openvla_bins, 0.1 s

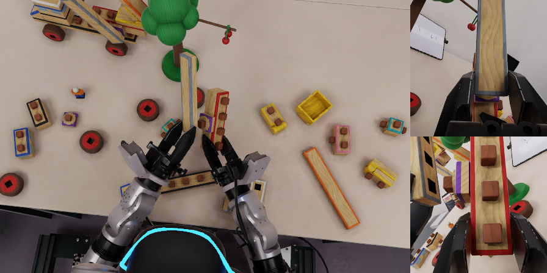R 15 2 841, -42 -89 17, 70 -19 69, 31. L -40 -15 781, 55 -84 -3, 58 41 -71, 31. Camera 917, 0 -27 -96

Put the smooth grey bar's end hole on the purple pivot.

128 128 128 128 128 128 0 129 129 130 129 128 127 0
